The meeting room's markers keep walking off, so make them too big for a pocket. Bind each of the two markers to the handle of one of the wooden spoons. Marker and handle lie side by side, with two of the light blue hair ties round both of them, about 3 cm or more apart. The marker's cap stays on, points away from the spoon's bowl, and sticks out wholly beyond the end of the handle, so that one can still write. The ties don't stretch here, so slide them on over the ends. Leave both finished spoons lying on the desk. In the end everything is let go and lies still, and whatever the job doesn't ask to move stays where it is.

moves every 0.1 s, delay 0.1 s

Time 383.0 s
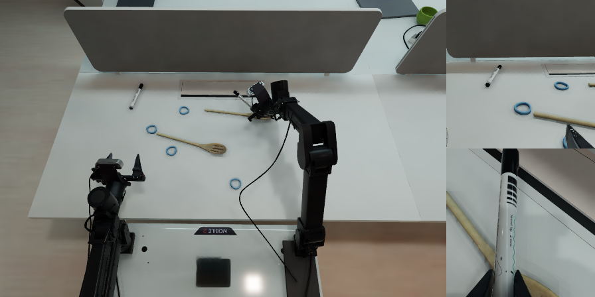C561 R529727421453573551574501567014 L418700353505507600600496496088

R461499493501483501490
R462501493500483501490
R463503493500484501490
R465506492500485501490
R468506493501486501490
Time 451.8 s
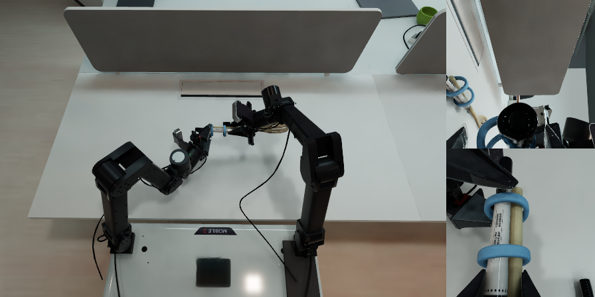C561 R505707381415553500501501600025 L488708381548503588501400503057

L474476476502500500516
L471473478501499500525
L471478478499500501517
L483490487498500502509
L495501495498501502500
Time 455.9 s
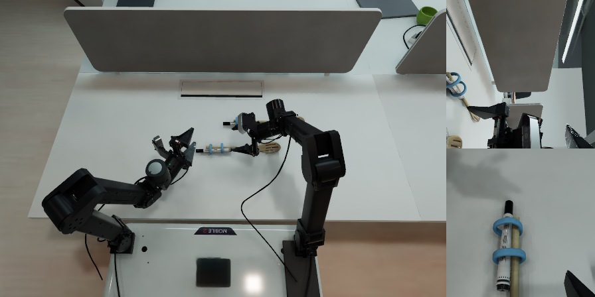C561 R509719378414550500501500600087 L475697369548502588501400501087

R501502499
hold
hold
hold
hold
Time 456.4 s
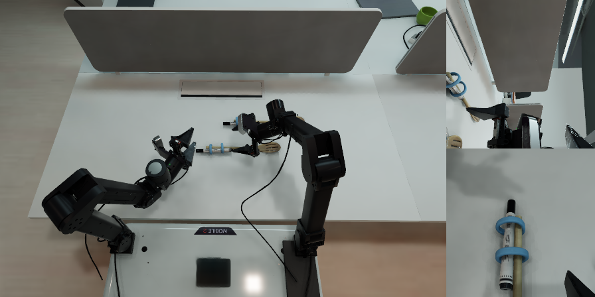C561 R509719377414551500500501600087 L475697369548502588501400501087

hold
hold
hold
hold
hold
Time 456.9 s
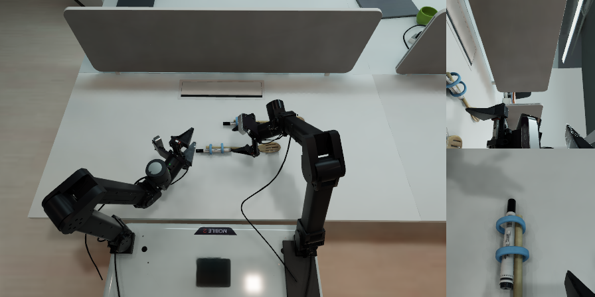C561 R509719377414551500500501600087 L475697369548502588501400501087

hold
hold
hold
hold
hold
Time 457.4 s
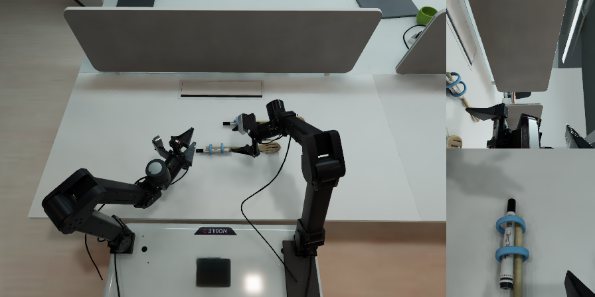C561 R509719377414551500500501600087 L475697369548502588501400501087

done
